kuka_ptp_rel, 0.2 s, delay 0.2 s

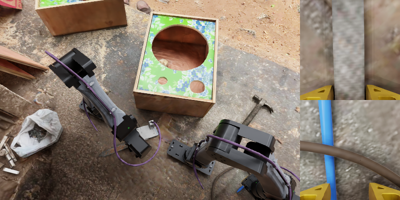R joints -94 89 45 -39 -6 -68, 1 -489 25, 10 -12 -99, -43 -90 6, 29. L joints -107 85 38 -37 -10 -65, -40 3 13, 14 -14 -98, -66 -75 1, 24. Camera -166 -124 866, 35 18 -92, 46 -89 0

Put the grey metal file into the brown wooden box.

R: PTP_REL {A1 -0.06, A2 0.13, A3 0.09, A4 -0.84, A5 -0.19, A6 -0.18}
R: GRIP(30.0)
L: GRIP(0.0)
